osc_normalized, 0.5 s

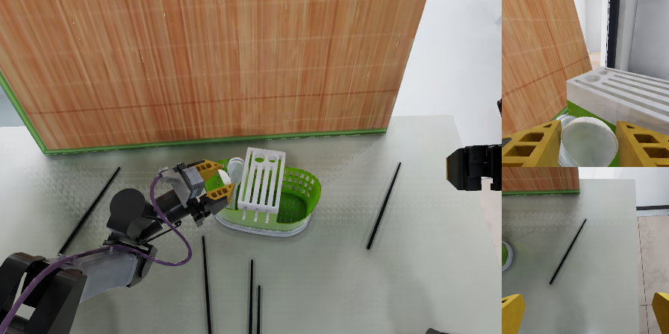R 275 -358 315, 49 -2 -87, -1 -100 1, 93. L 339 62 182, 48 -88 3, -88 -48 -3, 38. Camera 32 22 849, 44 -2 -90, -5 -100 -1

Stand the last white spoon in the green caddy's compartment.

[0.000, 0.000, 0.000, 0.000, 0.000, 0.000, -1.00, 0.000, 0.000, 0.000, 0.000, 0.000, 0.000, 1.00]
